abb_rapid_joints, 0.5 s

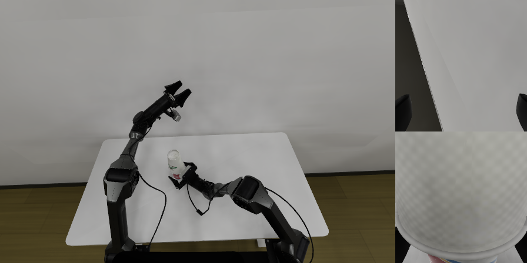R joints 50 137 -70 1 -47 -3, 369 138 72, 62 75 -23, 77 -63 0, 98. L joints -7 126 -121 61 -58 93, 551 74 464, 45 -80 39, 89 38 -25, 98. Camera -62 19 923, 63 0 -78, -3 -100 -3
T_ROB_R: MoveAbsJ [50.1,136.6,-69.6,1.2,-47.5,-2.8], vmax, fine, tool0;
T_ROB_R: g_MoveTo 98.1;
T_ROB_L: MoveAbsJ [-6.5,126.3,-120.9,60.7,-58.1,93.4], vmax, fine, tool0;
T_ROB_L: g_MoveTo 98.0;

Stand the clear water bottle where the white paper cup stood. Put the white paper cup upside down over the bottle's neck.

T_ROB_R: MoveAbsJ [50.1,128.0,-51.9,1.0,-55.8,-2.5], vmax, fine, tool0;
T_ROB_R: g_MoveTo 99.1;
T_ROB_L: g_MoveTo 99.4;
